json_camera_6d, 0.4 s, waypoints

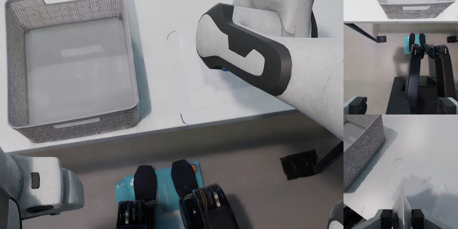R 124 -167 946, -22 15 96, 78 -57 27, 20. L -224 149 704, 2 42 91, 99 -14 4, 78. Camera 1000, 0 -42 -91
{"right": {"position": [0.124, -0.167, 0.946], "rotation": [-0.586, -0.810, -0.007, 0.780, -0.566, 0.267], "gripper": 0.020}, "left": {"position": [-0.224, 0.149, 0.704], "rotation": [-0.144, -0.898, 0.416, 0.989, -0.139, 0.042], "gripper": 0.078}}

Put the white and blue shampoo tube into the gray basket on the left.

{"right": {"position": [-0.001, -0.180, 0.880], "rotation": [-0.587, -0.809, -0.006, 0.779, -0.567, 0.267], "gripper": 0.014}, "left": {"position": [-0.224, 0.149, 0.704], "rotation": [-0.144, -0.898, 0.416, 0.989, -0.139, 0.042], "gripper": 0.078}}
